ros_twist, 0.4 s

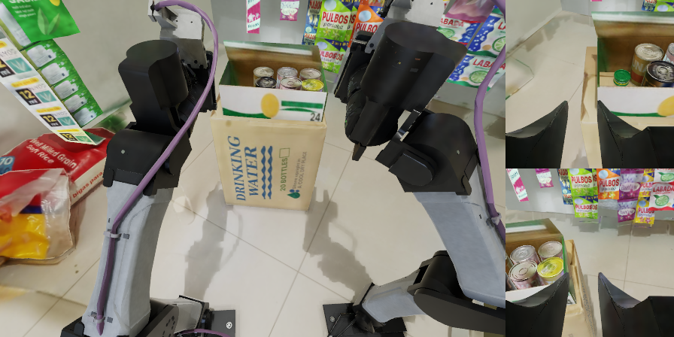R 313 -140 570, 95 -32 3, -32 -94 -10, 28. L 365 153 532, 99 -11 -3, -11 -99 -5, 28. Camera -81 65 797, 63 -1 -78, -5 -100 -2

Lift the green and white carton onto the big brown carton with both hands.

right_twist: {linear: {x: 0.006, y: 0.016, z: -0.015}, angular: {x: -0.05, y: 0.04, z: 0.06}}
right_gripper: {position: 0.029}
left_twist: {linear: {x: 0.000, y: 0.000, z: 0.001}, angular: {x: 0.00, y: 0.00, z: -0.01}}
left_gripper: {position: 0.029}
